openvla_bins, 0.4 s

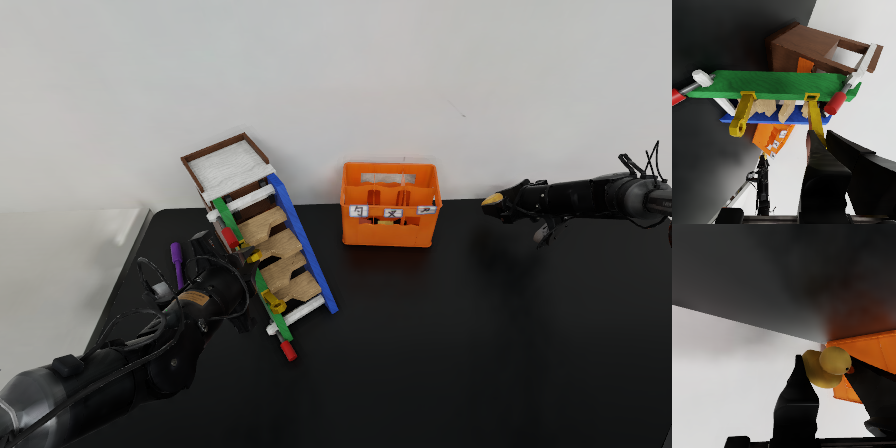R 345 -46 774, -49 0 87, -75 52 -42, 47. L -131 51 522, 20 -38 90, -34 -89 -30, 13. Camera 628, -4 -65 -76

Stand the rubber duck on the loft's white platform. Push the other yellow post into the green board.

128 128 128 128 128 128 108 126 128 130 128 128 126 22
